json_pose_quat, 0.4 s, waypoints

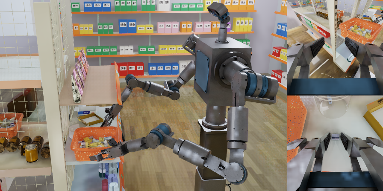R 602 -302 20, 56 3 -83, 5 -100 -1, 32. L 602 212 148, 61 -61 -50, -71 -71 0, 63. Base. Camera 524 1461 886, -10 -93 -34, -99 10 0
{"right": {"position": [0.602, -0.302, 0.020], "rotation": [0.010, -0.955, -0.025, -0.295], "gripper": 0.032}, "left": {"position": [0.602, 0.212, 0.148], "rotation": [0.191, 0.799, -0.332, 0.463], "gripper": 0.063}, "base": [0.000, 0.000, 0.000]}

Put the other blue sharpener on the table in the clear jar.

{"right": {"gripper": 0.016}, "left": {"position": [0.601, 0.212, 0.148], "rotation": [0.191, 0.799, -0.333, 0.463], "gripper": 0.062}}
